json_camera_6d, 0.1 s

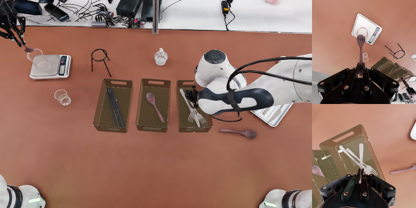R 192 5 990, 0 45 89, 92 35 -18, 7. L -566 -259 868, 20 72 67, 85 -46 24, 15. Camera 961, 2 -45 -89
{"right": {"position": [0.192, 0.005, 0.990], "rotation": [0.395, -0.818, 0.418, 0.919, 0.352, -0.179], "gripper": 0.007}, "left": {"position": [-0.566, -0.259, 0.868], "rotation": [-0.479, -0.521, 0.706, 0.854, -0.462, 0.239], "gripper": 0.015}}

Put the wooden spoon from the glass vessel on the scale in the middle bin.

{"right": {"position": [0.180, 0.006, 1.017], "rotation": [0.403, -0.814, 0.417, 0.915, 0.369, -0.164], "gripper": 0.000}, "left": {"position": [-0.565, -0.261, 0.870], "rotation": [-0.487, -0.510, 0.709, 0.850, -0.465, 0.249], "gripper": 0.000}}
